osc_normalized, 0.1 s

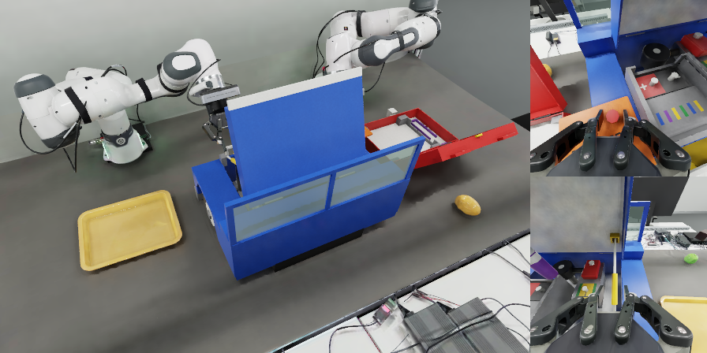R 475 -193 306, 75 1 -66, 1 -100 0, 42. L 472 246 209, 56 -15 -82, -25 -97 0, 42. Camera 1335 -459 1077, -64 29 -71, 41 91 0

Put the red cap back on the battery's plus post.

[0.000, 0.000, 0.000, 0.000, 0.000, 0.000, 0.01, 0.000, 0.000, 0.000, 0.000, 0.000, 0.000, 0.02]
